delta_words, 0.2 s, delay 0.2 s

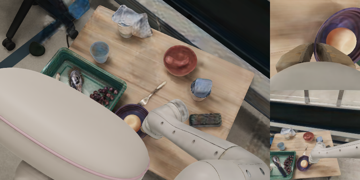R 49 1255 402, -22 97 14, -83 -26 49, 5. Camera 1310, 0 91 42, 100 0 0

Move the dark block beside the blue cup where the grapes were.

R left 1 down 1 tipaway 0 open 23
